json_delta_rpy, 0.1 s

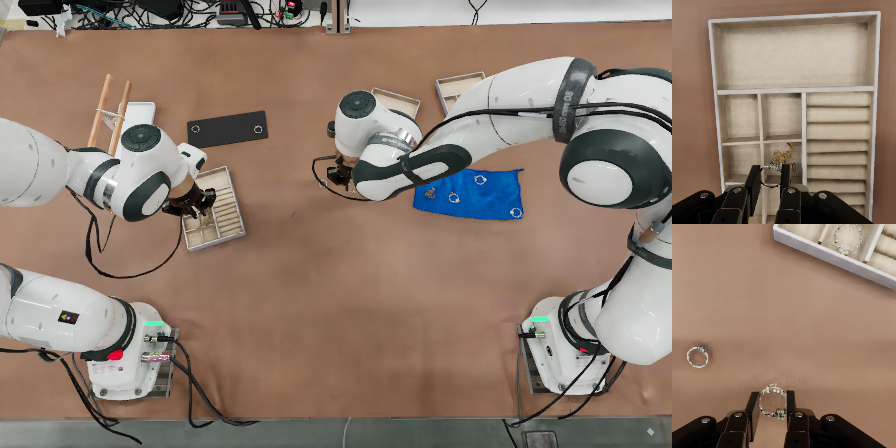R 372 -25 47, 0 0 -100, 2 -100 0, 26. L 294 383 58, -1 2 -100, 28 -96 -3, 21. Camera -113 14 1035, 35 1 -93, -1 -100 -1

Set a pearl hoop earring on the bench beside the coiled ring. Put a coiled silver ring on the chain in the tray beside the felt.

{"right": {"position": {"x": -0.2, "y": -0.4, "z": -2.7}, "grip": 0.00}, "left": {"position": {"x": 0.6, "y": 0.1, "z": -3.0}, "rotation": {"roll": 0.1, "pitch": 0.0, "yaw": 0.2}, "grip": 0.00}}
